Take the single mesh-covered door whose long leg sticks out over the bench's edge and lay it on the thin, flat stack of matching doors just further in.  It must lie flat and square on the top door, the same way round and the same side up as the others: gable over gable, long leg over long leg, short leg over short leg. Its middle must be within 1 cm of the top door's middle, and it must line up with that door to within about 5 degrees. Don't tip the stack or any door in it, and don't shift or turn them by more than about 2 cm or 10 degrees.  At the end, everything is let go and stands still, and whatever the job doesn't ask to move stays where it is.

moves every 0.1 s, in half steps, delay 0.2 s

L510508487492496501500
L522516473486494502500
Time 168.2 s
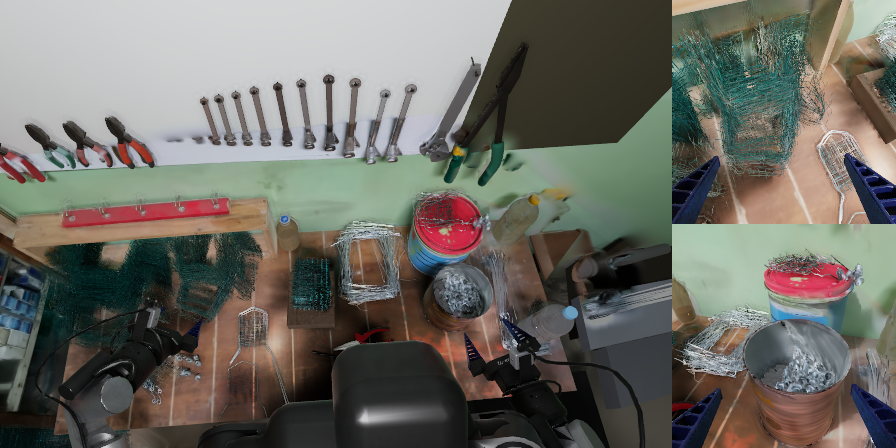C565 R589758308465528589593500536103e615695191 L404762312523560577596498473103e416729201

L538526459477494503500
L543534451471490502500
L537528463478494501500
L535528462480494501500
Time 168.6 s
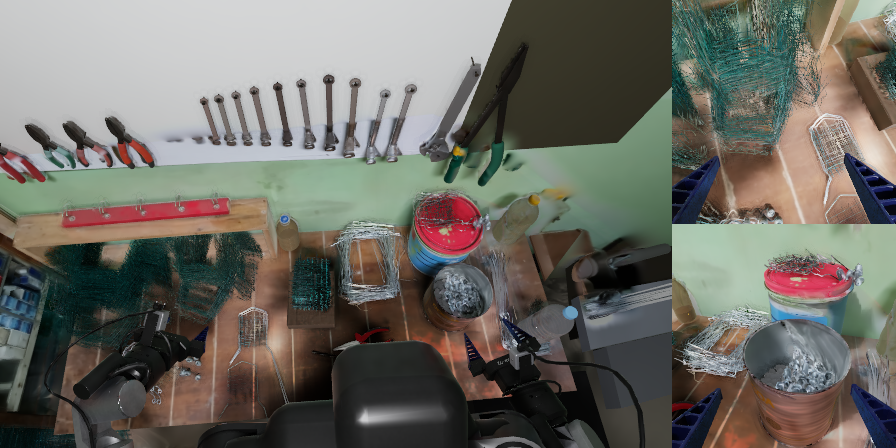C565 R589758308465528589593500536103e615695191 L408767306518569570598495480103e416728198

L536536454473492503500
L535530462477494503500
L535532464477494503500
L538540457473492503500
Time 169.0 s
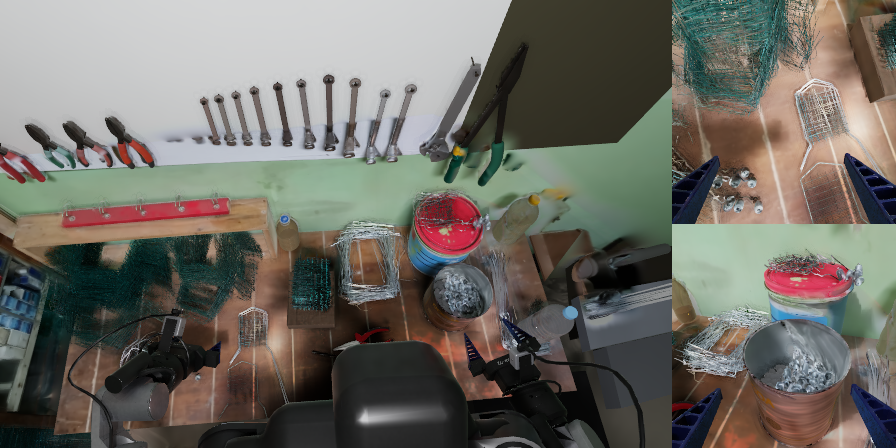C565 R589758308465528589593500536103e615695191 L415773297513581558599493487103e416726196

L535532464480494501500
L533532466480494501500
L535542460473490503500
L532534470478494501500
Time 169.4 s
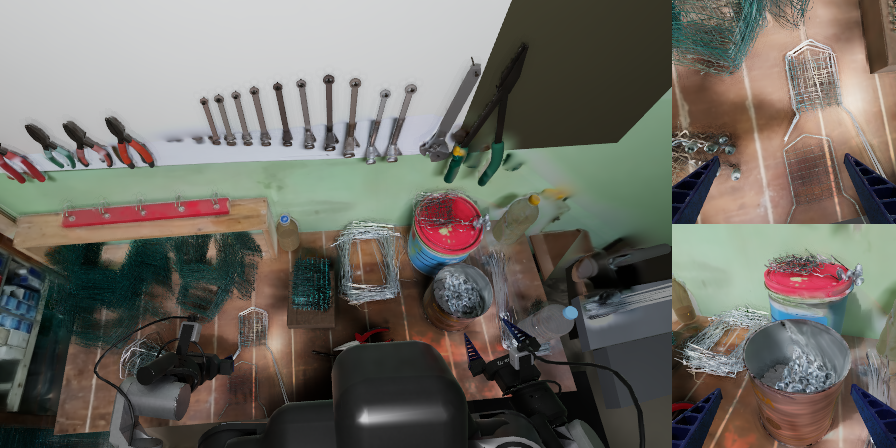C565 R589758308465528589593500536103e615695191 L421781289508589544600494495103e416726197

L532536472480494501500
L531546466473490503500
L532540470478494501500
L523538477482494502500e484502530
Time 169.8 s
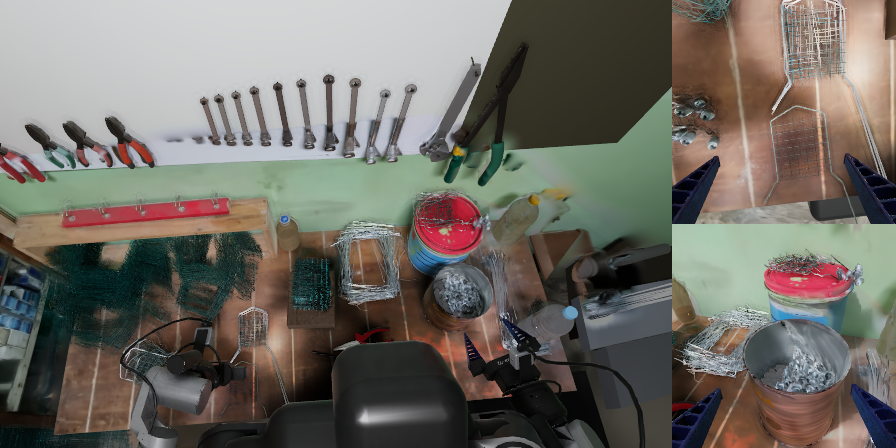C565 R589758308465528589593500536103e615695191 L427789282504596528600495504103e415728202

L519540476480492501500e480498532
L515536480482496502500
L514528486486496500500
L509518491492496501500
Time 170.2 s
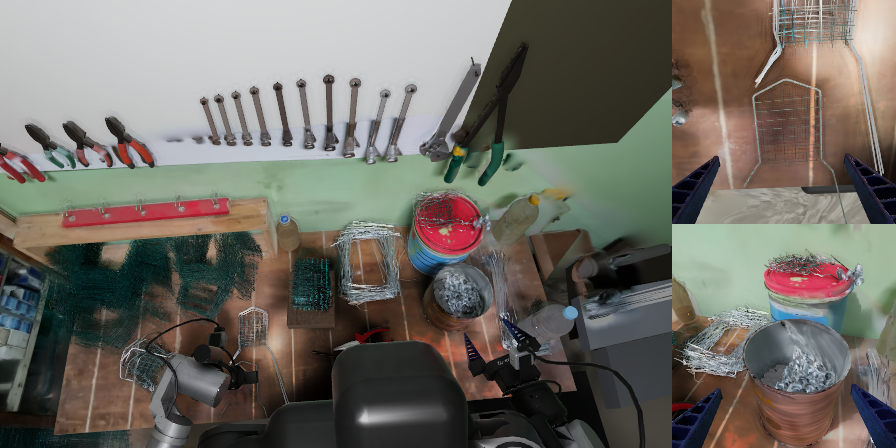C565 R589758308465528589593500536103e615695191 L432797276501599513599497510103e413730208

L507516493494498501500e479486519
L505518493492498501500e473480523
L503516494492498501500
L504512499
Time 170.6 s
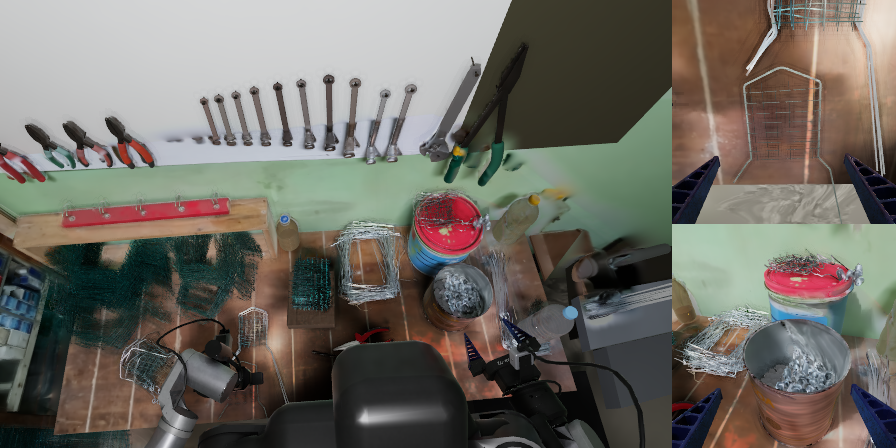C565 R589758308465528589593500536103e615695191 L433802274500600506599499513103e411731212

L503510496496498499500
L503510496e484486518
L503510496496498499500e479482519
L501510496494500501500
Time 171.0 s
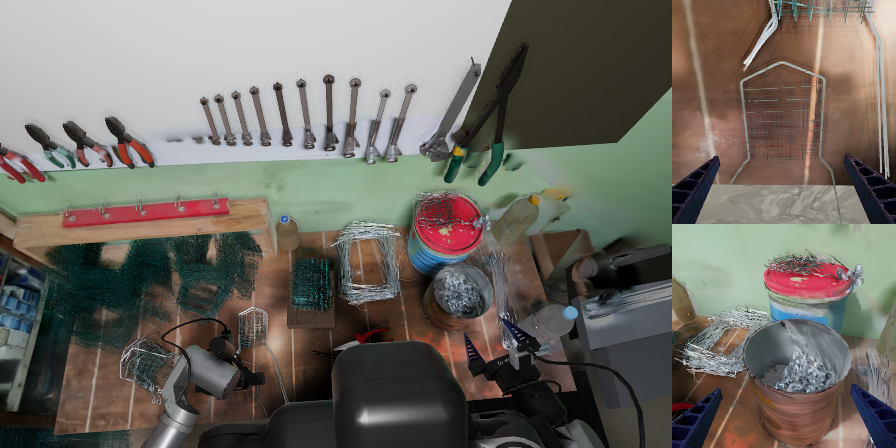C565 R589758308465528589593500536103e615695191 L434804273500600503599499514103e410730215

L504508501
hold
Le493492505
Le493492505
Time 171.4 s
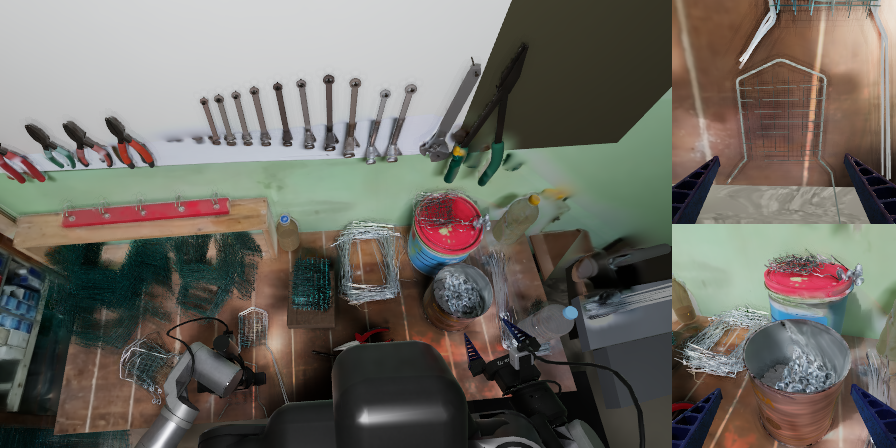C565 R589758308465528589593500536103e615695191 L434806273500600500599500515103e408728217

hold
hold
hold
hold
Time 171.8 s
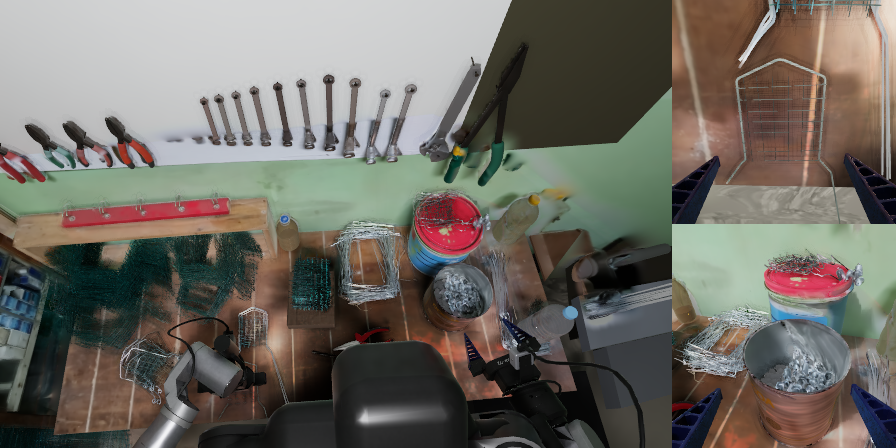C565 R589758308465528589593500536103e615695191 L435806273500600500599500515103e407728218

L500516500
L500528500
L500522498
L502518500
L502520502
L502520500e497498506
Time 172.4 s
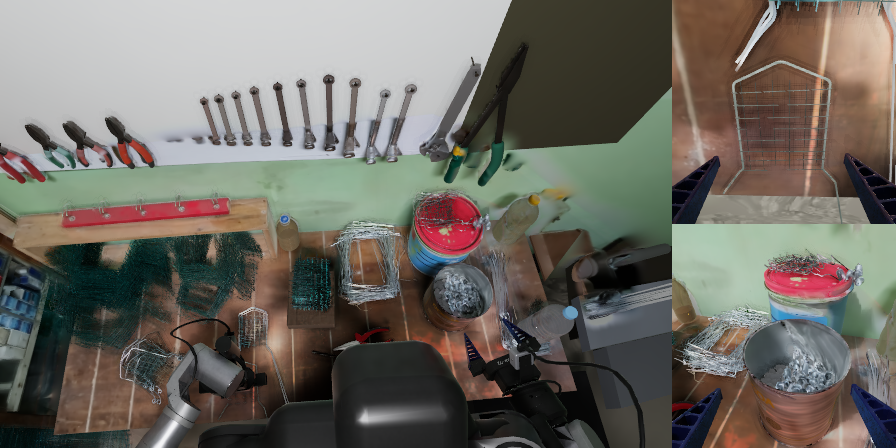C565 R589758308465528589593500536103e615695191 L434810273500600500599500515103e408729218

L500516500e495498505
L498508500
L500508500
L502510500
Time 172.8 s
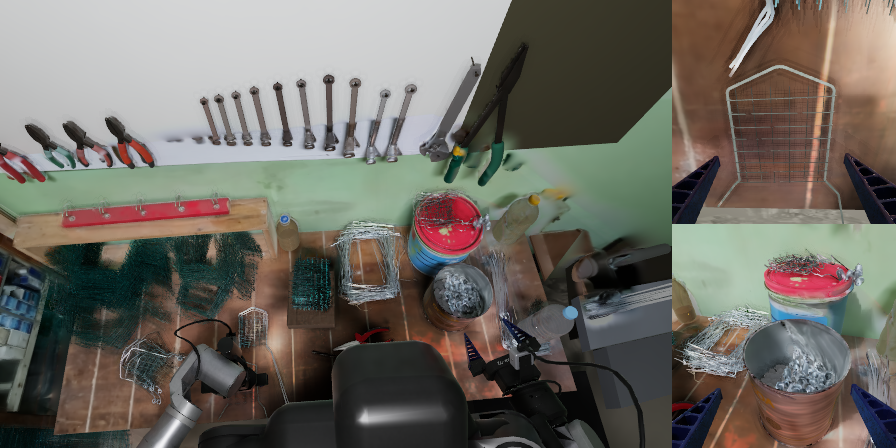C565 R589758308465528589593500536103e615695191 L434813273500600500599500515103e408729219

L502510500
L500508500
L500506500
L500508500
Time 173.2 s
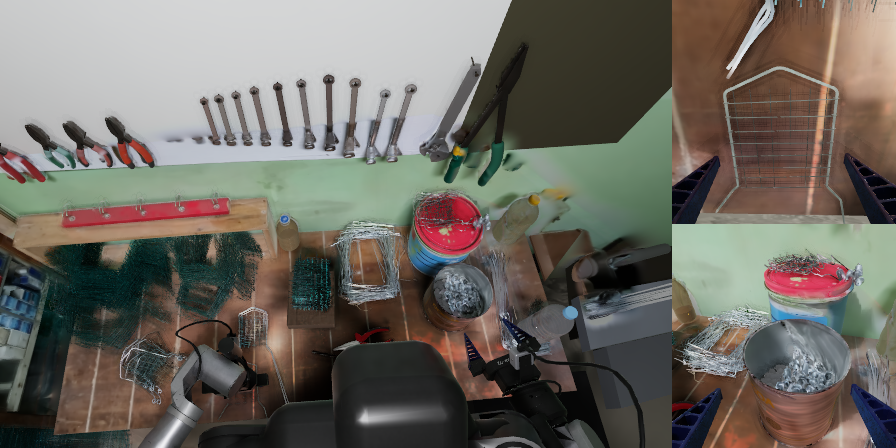C565 R589758308465528589593500536103e615695191 L434815273500600500599500515103e408730219

L502506500500500500470
L502502500500500500470
L500500500500500500482
L500500500500500500490
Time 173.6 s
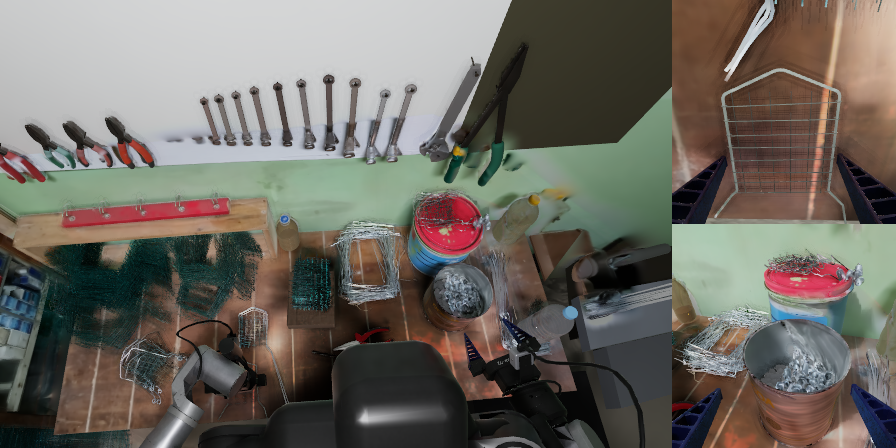C565 R589758308465528589593500536103e615695191 L434816273500600500599500515088e409730219

L500500500500500500490
L500500500500500500490
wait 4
L503486496
L505474495
L503454506
L502442518
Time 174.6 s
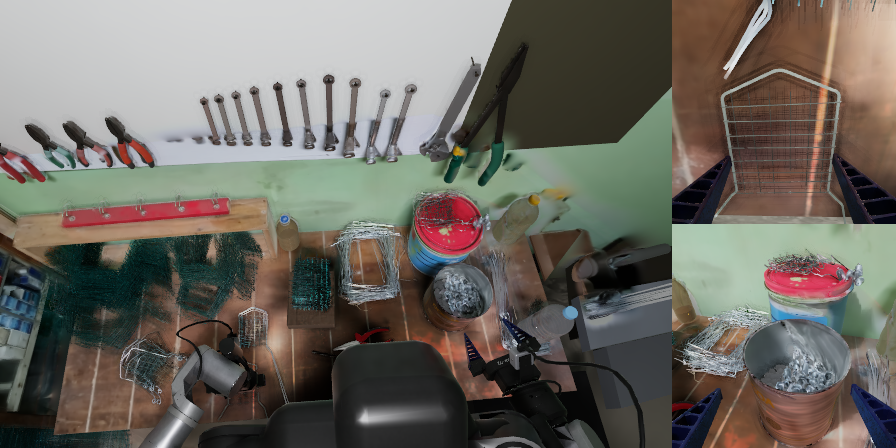C565 R589758308465528589593500536103e615695191 L435815273500600500599500515084e408730219

L500442544
L502450559
L500470548502502500490e481484552
L499488526e479476534
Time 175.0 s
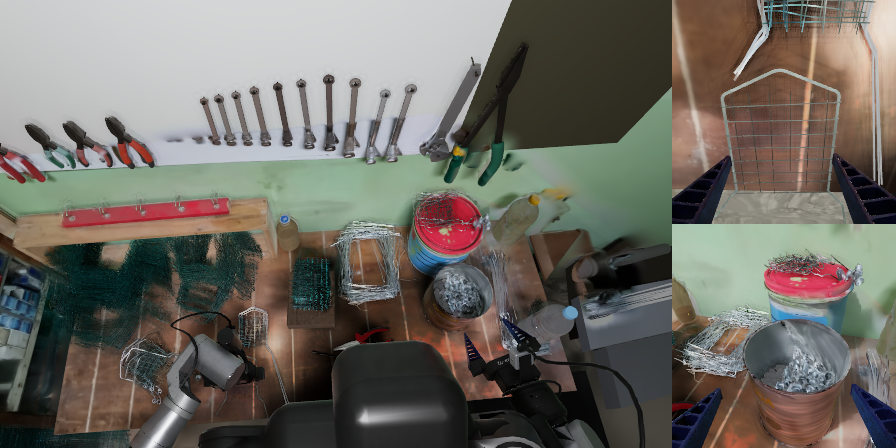C565 R589758308465528589593500536103e615695191 L436804278500600499599500515084e406728223

L499496510
L501496508
L499496508
L499496508e487480519
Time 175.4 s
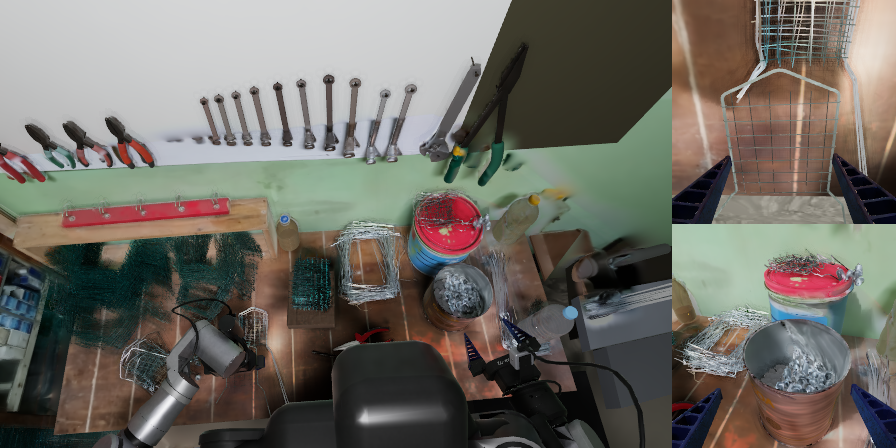C565 R589758308465528589593500536103e615695191 L436801283500600500599500514084e403725231

L501496508e485476520
L497498506
hold
hold
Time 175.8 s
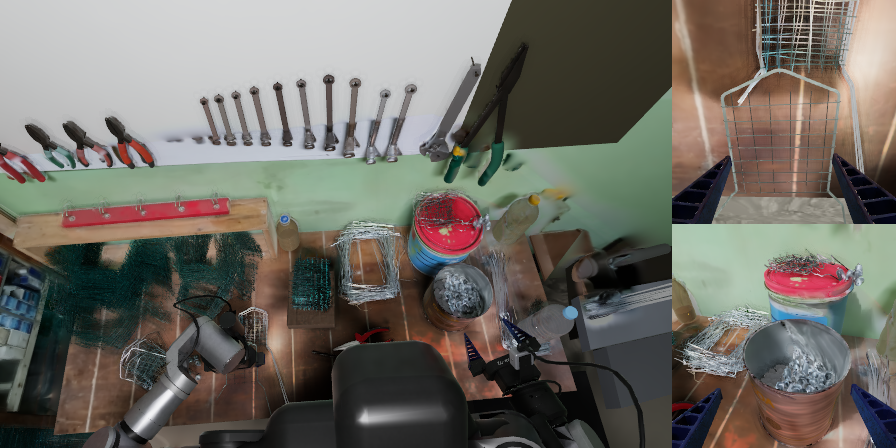C565 R589758308465528589593500536103e615695191 L436800285500600500599500514084e402723233

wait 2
L502500518500502500490
L504500535
L505502553
L504506563500502500490e512504560
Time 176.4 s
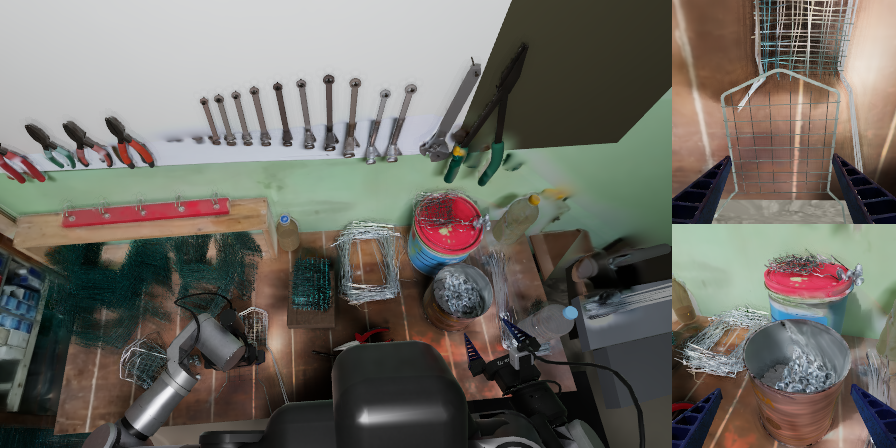C565 R589758308465528589593500536103e615695191 L436800287500600500599500514084e402723236

L505510569e514500564
L503514569500504500490
L506522559
L504524549
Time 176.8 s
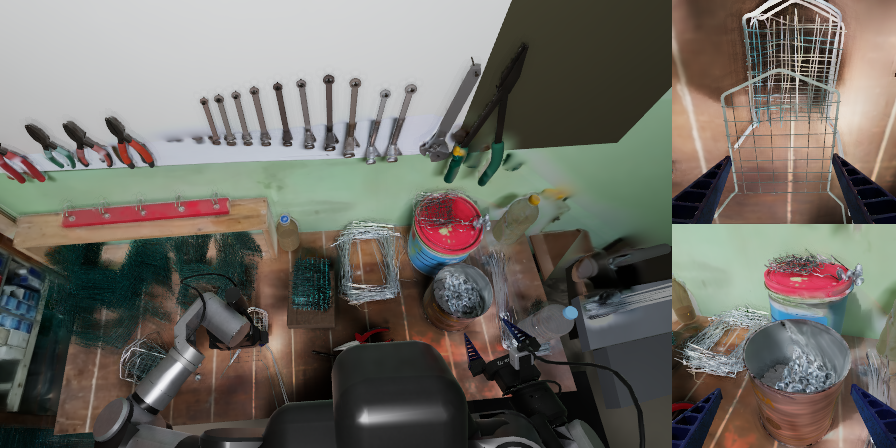C565 R589758308465528589593500536103e615695191 L437802300500600500599500512084e405725247

L501522536
L501510520
L500512512
L500518512e504496515
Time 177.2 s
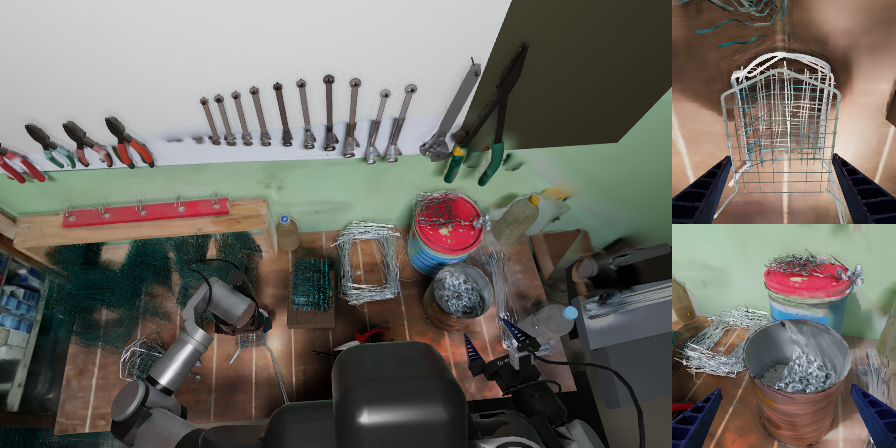C565 R589758308465528589593500536103e615695191 L438806309501600500599499511084e410727255

L503516510e502496514
L499514506
L500514502
L500514500
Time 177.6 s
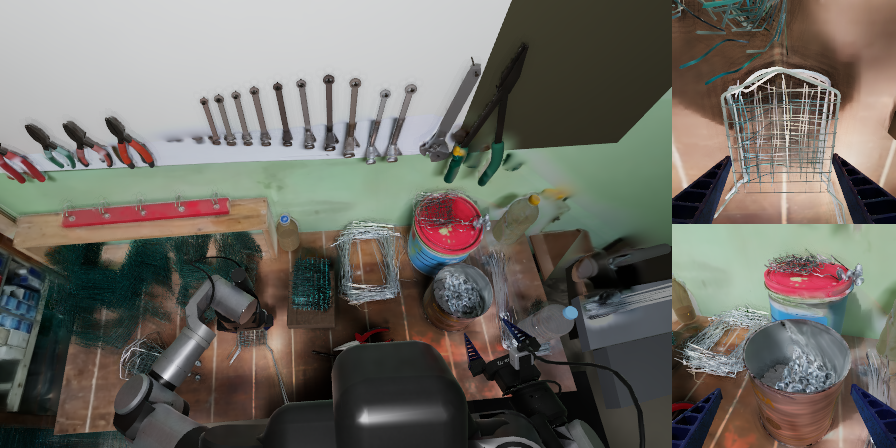C565 R589758308465528589593500536103e615695191 L438809312500600500599499511084e410727257

L500512500
L502510500
L502510500
L502510500
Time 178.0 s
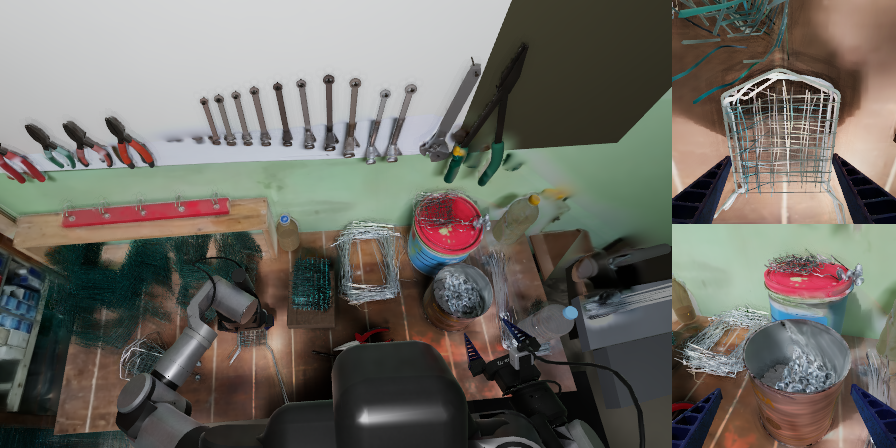C565 R589758308465528589593500536103e615695191 L438811312500600500599500511084e411728257

L500508500
L500504500
hold
hold
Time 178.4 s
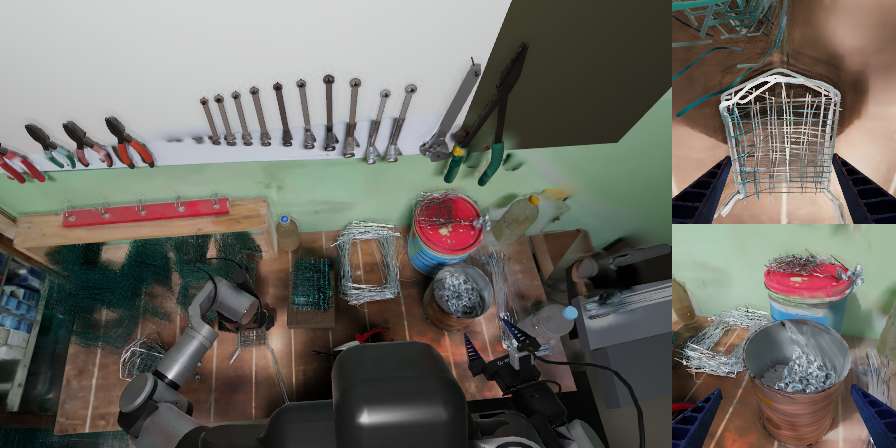C565 R589758308465528589593500536103e615695191 L438813312500600500599500511084e412728257

hold
L500502498500502500516
L500502498500502500516
L500500498500500500511
L500500500
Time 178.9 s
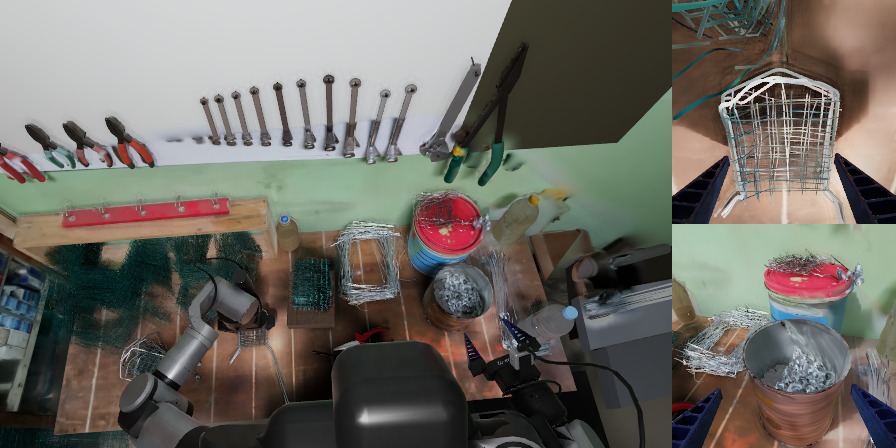C565 R589758308465528589593500536103e615695191 L438813312500600500599500511093e412728257

hold
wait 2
L500486500
L500472500
L500442502
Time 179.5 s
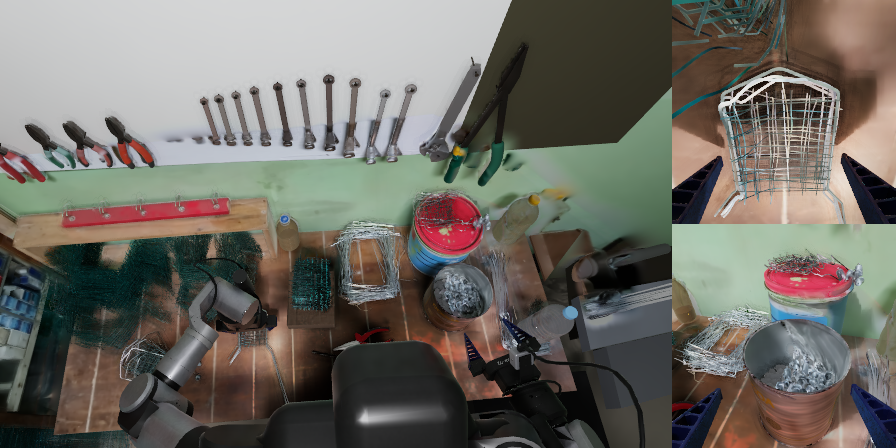C565 R589758308465528589593500536103e615695191 L438813312500600500599500511098e412728257

L499420504
L501410508
L501412504
L501448504
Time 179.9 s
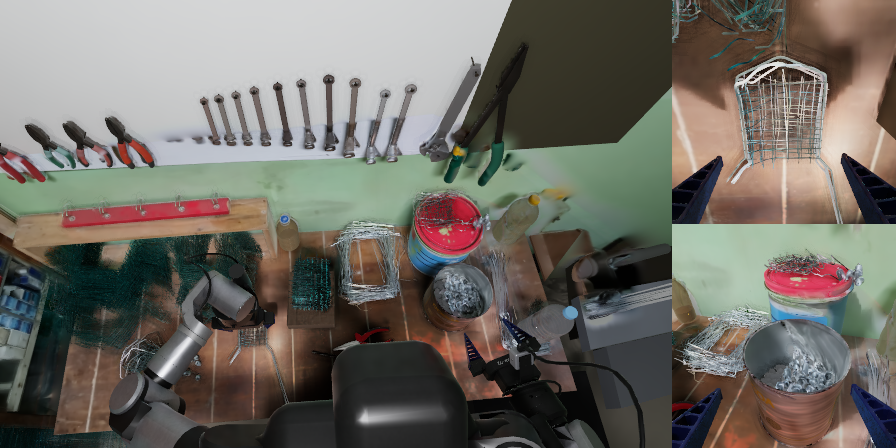C565 R589758308465528589593500536103e615695191 L438801311501600499599500511098e409724258

L499484504e491482507
Le495488505
hold
hold
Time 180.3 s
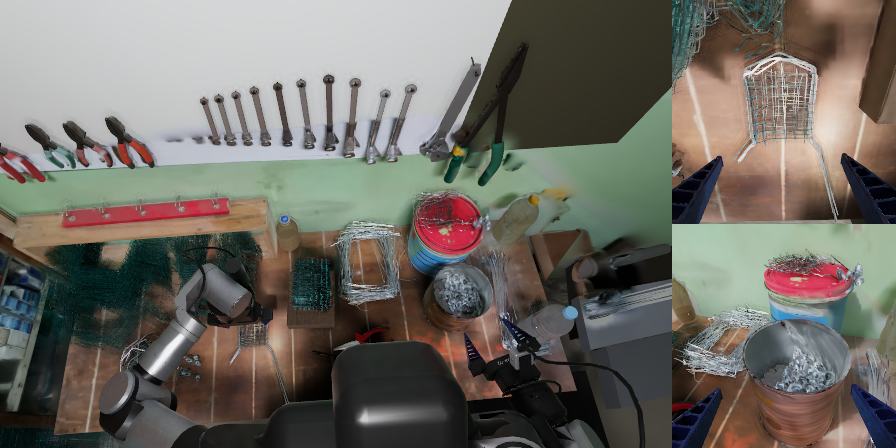C565 R589758308465528589593500536103e615695191 L438792312501600500599499511098e406720259

hold
hold
hold
hold
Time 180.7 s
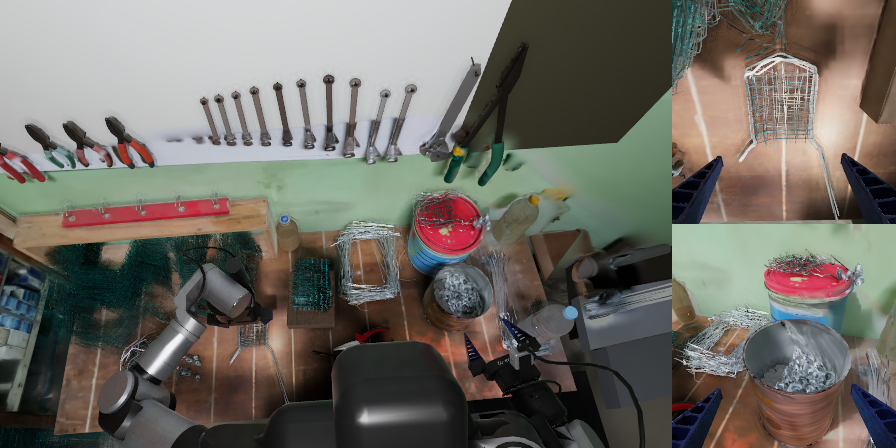C565 R589758308465528589593500536103e615695191 L438792312501600500599499511098e406719259

hold
hold
hold
hold
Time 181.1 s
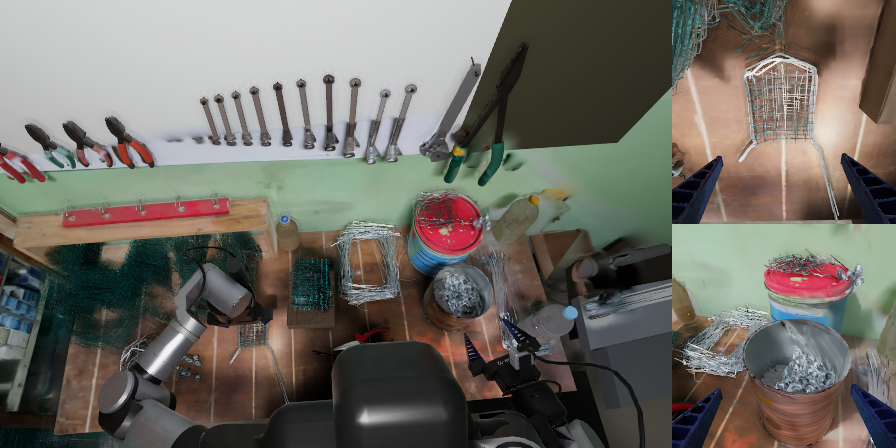C565 R589758308465528589593500536103e615695191 L438792312500600500599499511098e406719259

hold
hold
hold
hold
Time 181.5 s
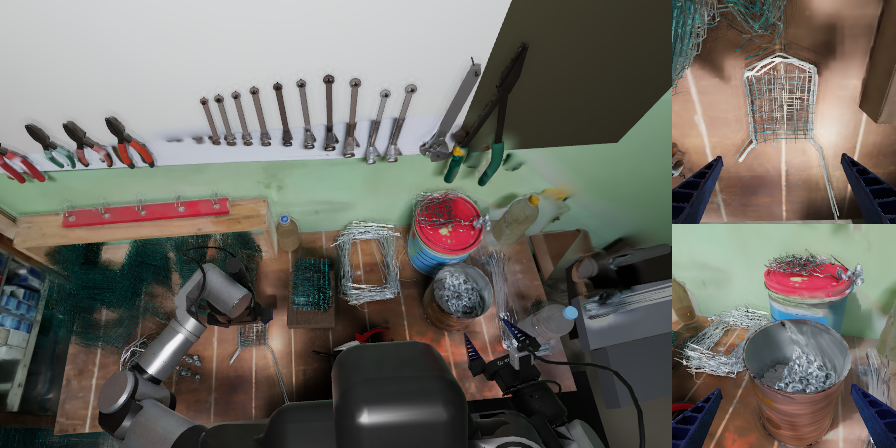C565 R589758308465528589593500536103e615695191 L438792312500600500599499511098e406719259

done
